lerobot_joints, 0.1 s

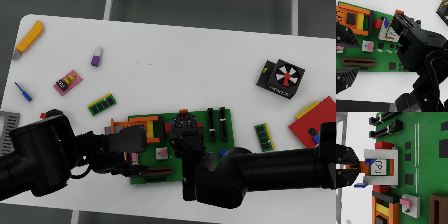R joints -71 -19 120 -97 72 18 63, 454 27 94, 66 11 -74, -17 99 0, 6. L joints -33 64 -59 -131 34 55 -24, 323 126 140, 13 -48 -87, -97 -25 0, 36. Camera 128 38 1158, 31 3 -95, 10 -99 0
{"right_j1.pos": -70.7, "right_j2.pos": -18.7, "right_j3.pos": 120.3, "right_j4.pos": -97.2, "right_j5.pos": 71.9, "right_j6.pos": 17.6, "right_j7.pos": 63.2, "right_grip.pos": 6, "left_j1.pos": -32.6, "left_j2.pos": 64.1, "left_j3.pos": -58.6, "left_j4.pos": -131.5, "left_j5.pos": 34.0, "left_j6.pos": 54.9, "left_j7.pos": -24.0, "left_grip.pos": 35}

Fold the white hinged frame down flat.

{"right_j1.pos": -70.9, "right_j2.pos": -18.5, "right_j3.pos": 119.6, "right_j4.pos": -95.6, "right_j5.pos": 70.3, "right_j6.pos": 16.0, "right_j7.pos": 61.6, "right_grip.pos": 5, "left_j1.pos": -32.6, "left_j2.pos": 64.1, "left_j3.pos": -58.6, "left_j4.pos": -131.5, "left_j5.pos": 34.0, "left_j6.pos": 54.9, "left_j7.pos": -24.0, "left_grip.pos": 36}
